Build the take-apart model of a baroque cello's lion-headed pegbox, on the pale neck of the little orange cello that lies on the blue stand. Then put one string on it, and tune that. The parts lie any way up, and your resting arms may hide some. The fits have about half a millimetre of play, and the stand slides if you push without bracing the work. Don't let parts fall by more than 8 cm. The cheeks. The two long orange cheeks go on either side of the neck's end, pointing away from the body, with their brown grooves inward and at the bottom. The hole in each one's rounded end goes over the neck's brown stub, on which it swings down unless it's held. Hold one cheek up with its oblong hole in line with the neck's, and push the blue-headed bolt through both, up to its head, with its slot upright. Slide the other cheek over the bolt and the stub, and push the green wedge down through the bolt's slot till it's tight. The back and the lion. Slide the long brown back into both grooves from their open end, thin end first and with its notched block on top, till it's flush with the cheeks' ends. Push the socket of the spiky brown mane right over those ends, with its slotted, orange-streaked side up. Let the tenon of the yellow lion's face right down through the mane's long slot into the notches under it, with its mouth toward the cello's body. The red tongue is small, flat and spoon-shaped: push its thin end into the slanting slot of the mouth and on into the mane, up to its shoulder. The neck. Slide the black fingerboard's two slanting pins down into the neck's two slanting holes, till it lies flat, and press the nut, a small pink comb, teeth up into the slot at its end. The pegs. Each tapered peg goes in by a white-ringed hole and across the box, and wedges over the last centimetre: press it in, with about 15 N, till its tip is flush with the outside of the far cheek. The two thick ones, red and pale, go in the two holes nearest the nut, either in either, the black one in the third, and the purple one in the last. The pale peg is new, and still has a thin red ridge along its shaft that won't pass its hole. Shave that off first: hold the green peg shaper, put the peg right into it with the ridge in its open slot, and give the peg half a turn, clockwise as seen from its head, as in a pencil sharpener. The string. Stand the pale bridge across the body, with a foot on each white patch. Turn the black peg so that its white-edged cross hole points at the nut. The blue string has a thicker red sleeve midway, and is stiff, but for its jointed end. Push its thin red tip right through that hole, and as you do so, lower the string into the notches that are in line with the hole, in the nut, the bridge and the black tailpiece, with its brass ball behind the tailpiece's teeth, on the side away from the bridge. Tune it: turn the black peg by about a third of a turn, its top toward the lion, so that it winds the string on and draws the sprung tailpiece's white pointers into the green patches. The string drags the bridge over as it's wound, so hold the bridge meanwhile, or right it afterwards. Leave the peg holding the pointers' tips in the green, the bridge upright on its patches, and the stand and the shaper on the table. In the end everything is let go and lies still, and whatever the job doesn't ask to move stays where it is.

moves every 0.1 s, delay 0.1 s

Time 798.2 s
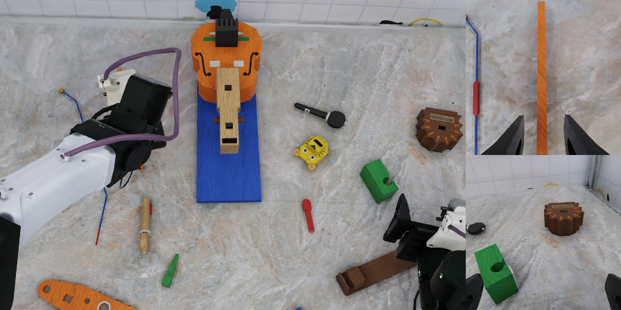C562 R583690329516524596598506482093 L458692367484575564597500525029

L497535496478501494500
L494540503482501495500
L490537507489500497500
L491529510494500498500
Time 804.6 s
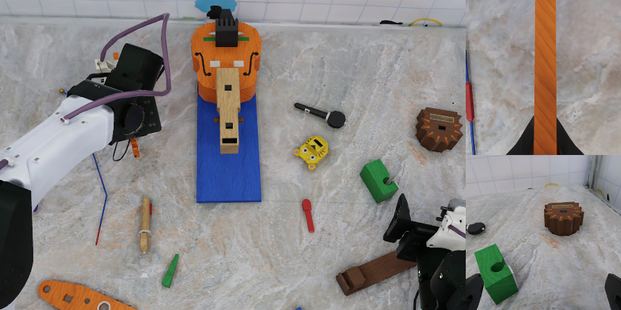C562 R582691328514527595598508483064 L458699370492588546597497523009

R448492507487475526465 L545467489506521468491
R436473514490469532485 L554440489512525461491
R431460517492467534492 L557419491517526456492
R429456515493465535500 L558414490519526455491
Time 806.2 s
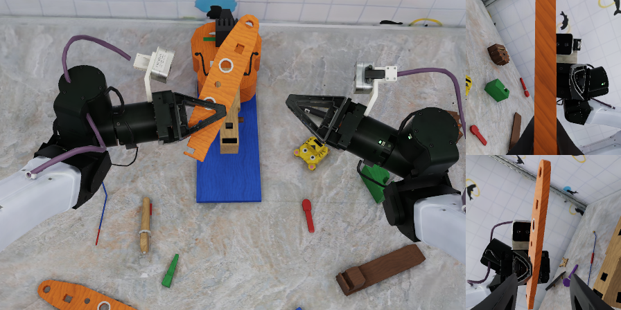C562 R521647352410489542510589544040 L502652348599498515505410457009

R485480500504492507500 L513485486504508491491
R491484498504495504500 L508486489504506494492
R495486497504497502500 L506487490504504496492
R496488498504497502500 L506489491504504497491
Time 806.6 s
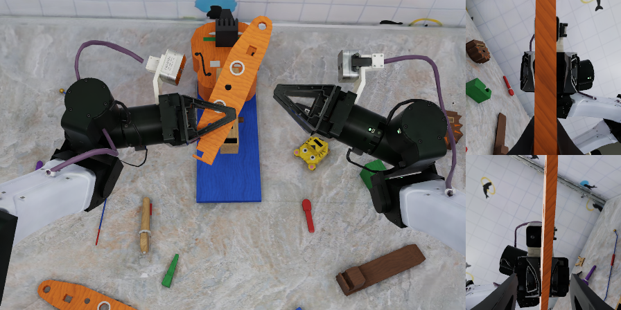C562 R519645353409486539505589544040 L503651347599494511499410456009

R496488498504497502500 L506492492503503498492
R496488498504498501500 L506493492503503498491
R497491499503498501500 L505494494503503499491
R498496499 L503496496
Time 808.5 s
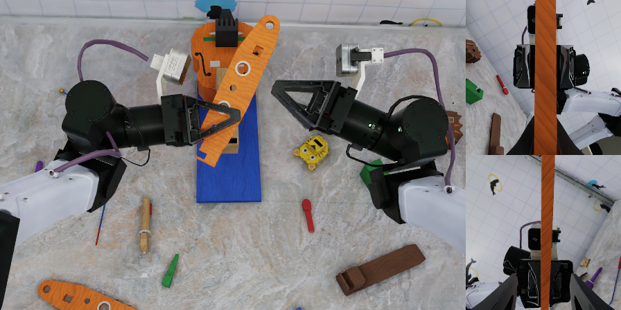C562 R518642352408483536502588548040 L505649345599492508496411454009

hold
R491500506498501500500
R483499512497502501500
R479499513497502501500
R482501513497503500500
R488502512497504500500
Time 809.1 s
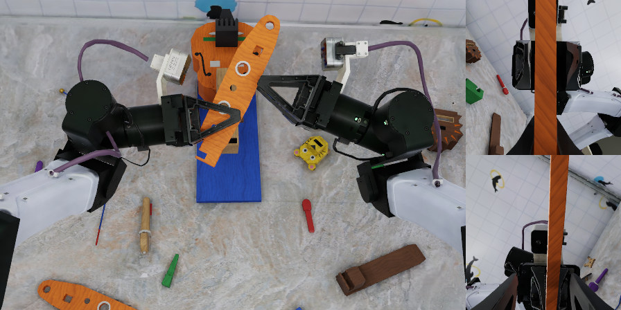C562 R511641353407482532500588548040 L505649345599492508496411454009

R491500512498504500500
R495502510499505500500
R498503509499505499500
R501504508499505499500
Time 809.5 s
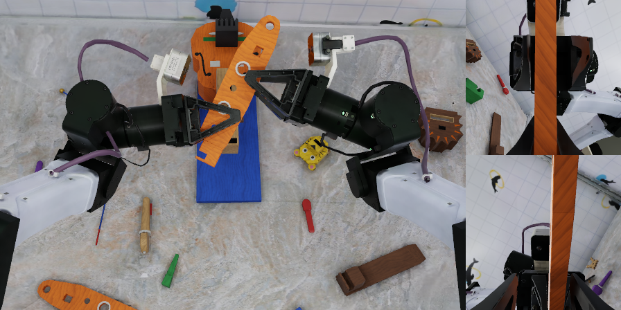C562 R508640354407482532499588547040 L505649345599492508496411454009

R502504507499504499500
R502503507500504500500
R503502507500504500500
R502502506500504500500
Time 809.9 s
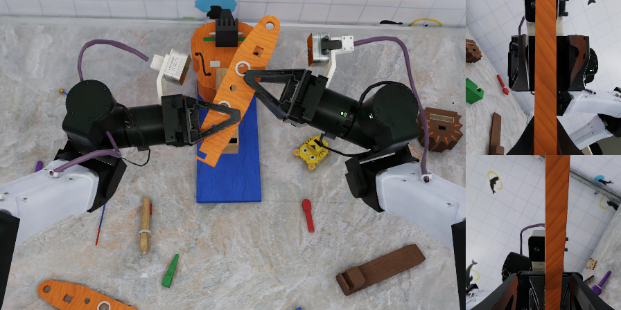C562 R508641355408483534500589546040 L505649345599492508496411454009

R502501504
R501500502
hold
hold
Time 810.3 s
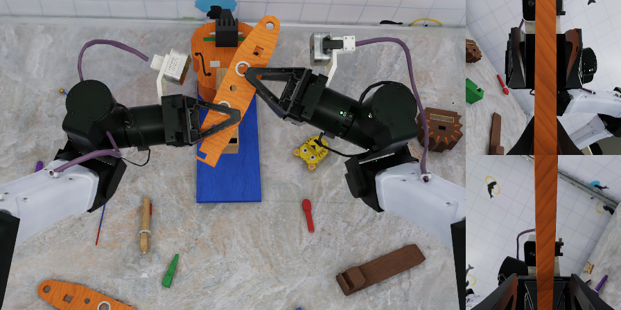C562 R508641357409483537502589547040 L505649345599492508496411454009

hold
hold
R500500499500499500460
R500500499500499500460
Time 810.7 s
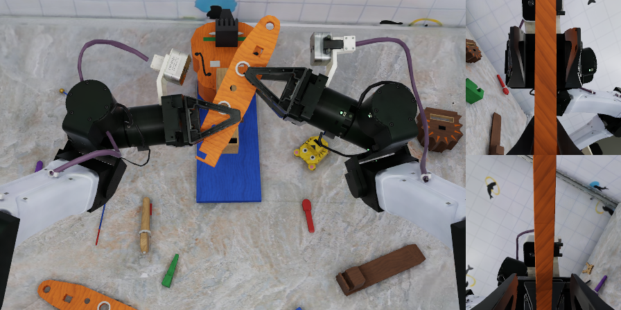C562 R508641357409483537502589547017 L505649345599492508496411454009

R500500499500499500483
R500500499500499500492
R500500498500499500492
R500500498500499500492
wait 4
R501500500 L500500500500500500514
R503500501500500500492 L500500500500500500511
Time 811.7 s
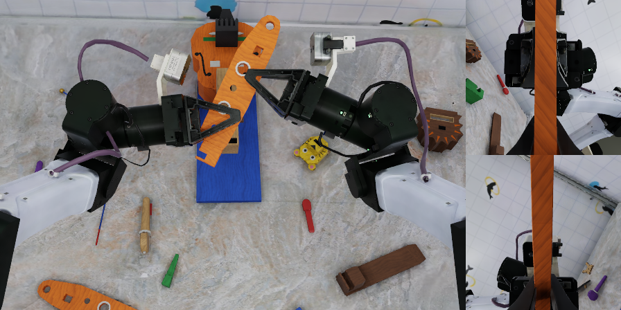C562 R508641357409483537502589546009 L505649345599492508496411454015

R503500501 L500500500500500500509
hold
L485500497500501500500
L471500493501502499500
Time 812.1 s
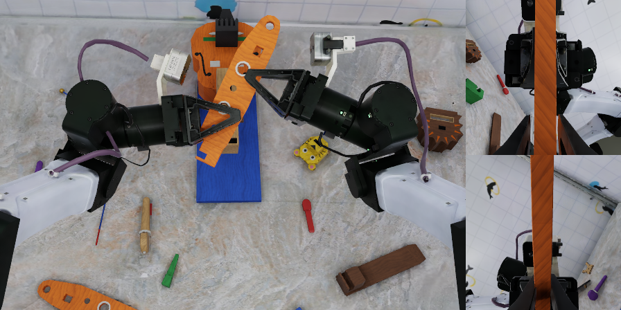C562 R508641357409483537502589546009 L505649344599492507496411454020

L459504492501502500500
L450508493500500501500
L456513496501496505519
L464518498501492509519
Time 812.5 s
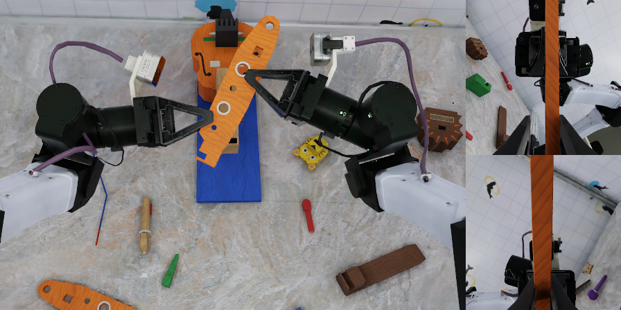C562 R508641356408483536502589546009 L492651345599493508498412453028

L480521497508485519510
L492525495514480529500
L499519496519476533500
L500518499521473535500
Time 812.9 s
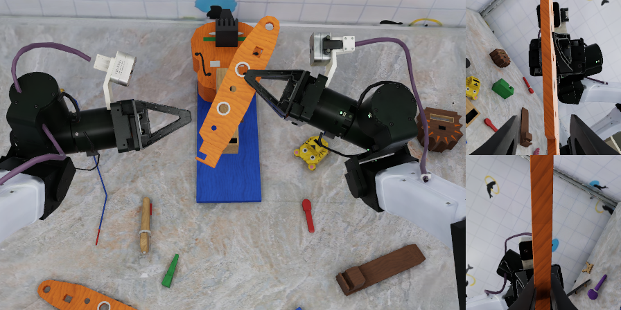C562 R508641356408483536502589546009 L489648343596509527525426437038

L499518504521472535500
L495515508522470535500
R499515503492504490492 L493509509524469534500
R498532505484508480492 L492503509525468534500
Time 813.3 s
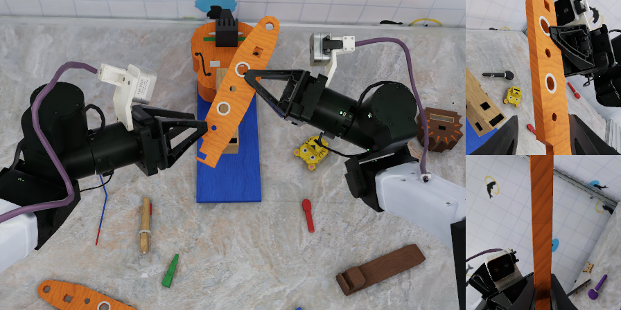C562 R508642357408485537503589545009 L492648341584525549554451432038

R501533502479512470492 L490498508526468533500
R506521497480515464492 L488496508526467532500
R507505493483516461492 L486492507527467531500
R509502491484516460492 L486488506528466530500
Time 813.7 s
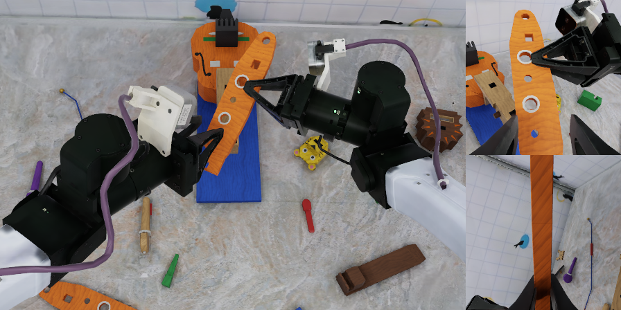C562 R507647358415521548535591523009 L496647338558531575580494441038

R512508489482516459492 L487484504528467529500
R515515487480516458492 L488480504529467527500
R515514486480515460492 L491481504528469525500
R514515488481514461492 L495485504526470524500
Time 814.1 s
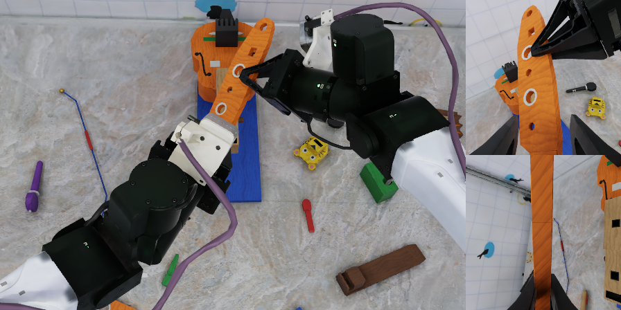C562 R506640358430548553561579508009 L498644336535523591587528459038

R512520491482512466492 L497489503522475519500
R511521491484510470492 L498489501519479515500
R507514493490507478492 L498492501513485509500
R502504497495504485492 L500498501509489505500
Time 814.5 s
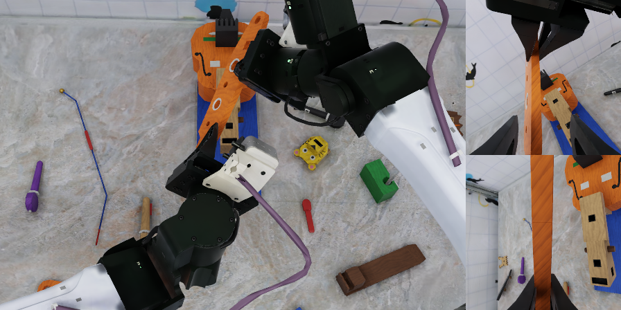C562 R504641359449569552577563493009 L501644335517510598583552480038

R503503496497502490492 L499500502505492502500
R505503496498502492492 L499501502503494500500
R507507495498501493492 L498500502502496499500
R505506495498501494492 L499499502502497498500
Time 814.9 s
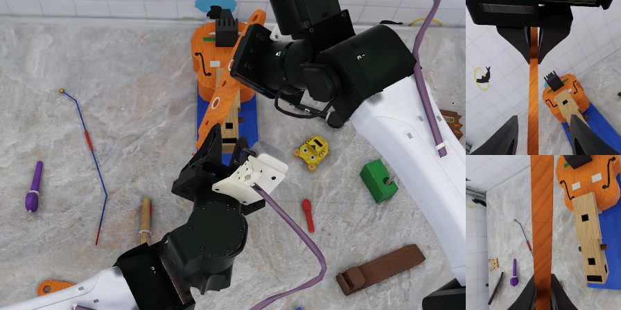C562 R504640359453572551580559490009 L501644335513508599581556485038

R503504496499500495492 L499500502502497497500
R503503497499500495492 L499501502502497497500
R502502497500500496492 L500502501501497498500
R501502498 L500502501
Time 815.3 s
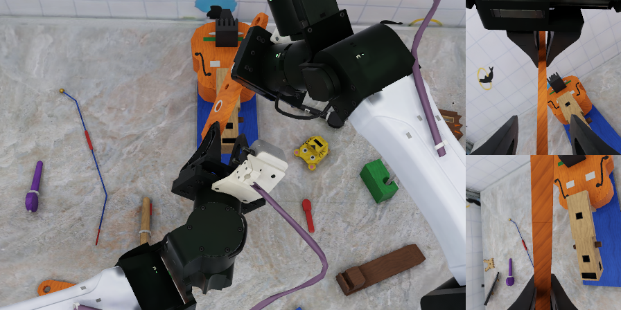C562 R505641358456574551582556489009 L501644335511506599583555487038

R501502499
hold
hold
hold
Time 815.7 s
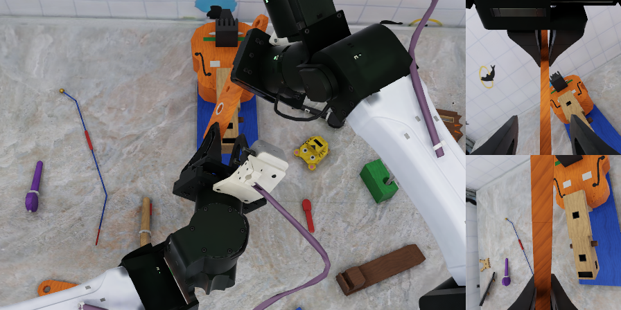C562 R505641358457574551583555490009 L501643335510506599583555488038

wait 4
L501503512501502499500
L502505523502503498500
L503506528501503499500
L500503530
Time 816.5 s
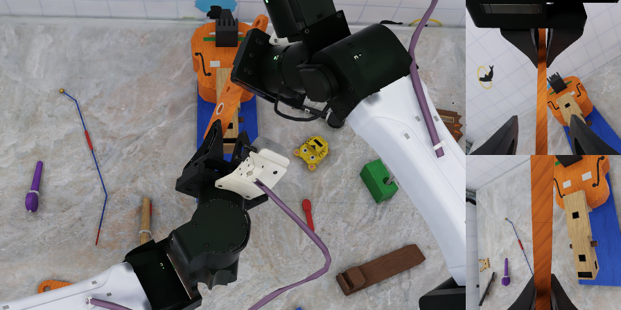C562 R505641358457574551583555490009 L501646340510506599583554489038

L501498524501502500500
L502496519
L502498512
L501499508
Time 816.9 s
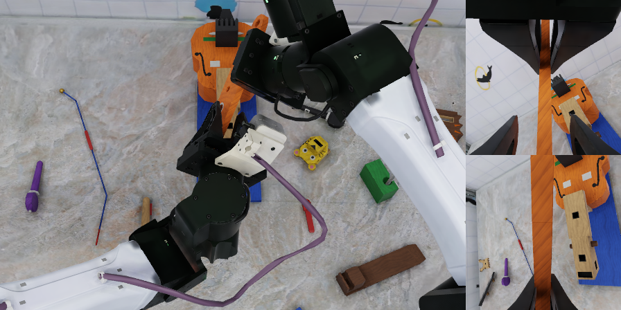C562 R505641358457574551583555490009 L501646346509505599584554489038

L501499505
L500499504
L500499504
L500499504
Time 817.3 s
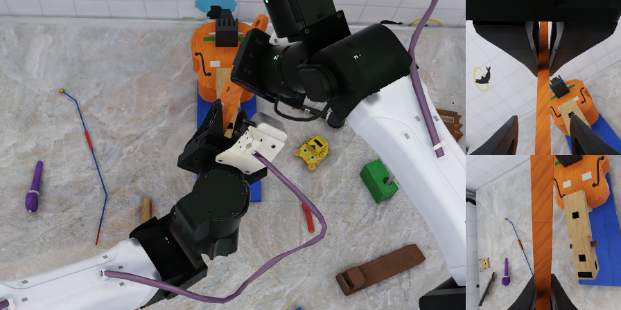C562 R505641358457574551583555490009 L501646346510505599583554488038

L500499503
L500500502
hold
hold
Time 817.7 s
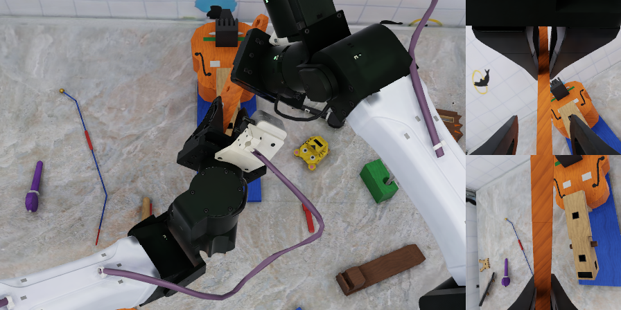C562 R505641358457574551583555490009 L502645347512505599583554487038

hold
L499501500500499500462
L499501500500499500462
L499501500499499500484
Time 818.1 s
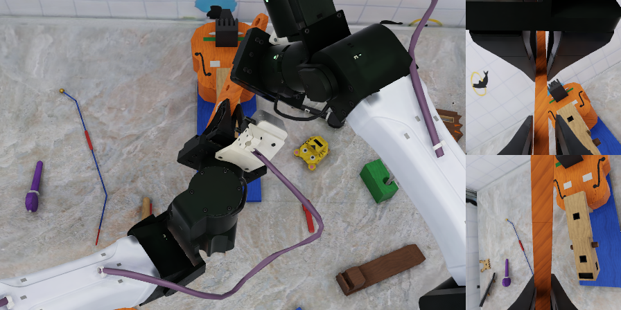C562 R505641358457574552583555489009 L502645347512504599583554487009

L499503500499499500492
L499502500499499500492
L499502500499499500492
L500502500
L500502500
L500502500
L499502500
L499502500
L499502500
L499502500
L499502500
L499502499
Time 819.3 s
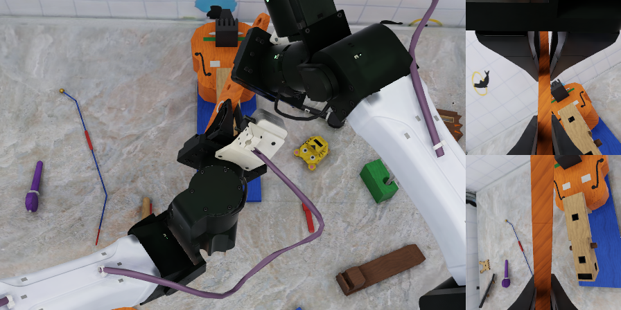C562 R505641358457574552583555489009 L502645347512505599583554487009

L499502499
L499502499
L499502500
hold
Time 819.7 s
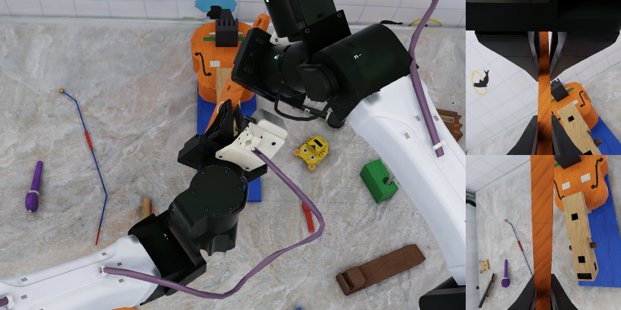C562 R505641358457574552583555489009 L502645347512505599583554487009

hold
R501499500500500500514 L500501499
R503499501500500500511 L502501498
R503499501500500500509 L502501498
R503499501 L504495497
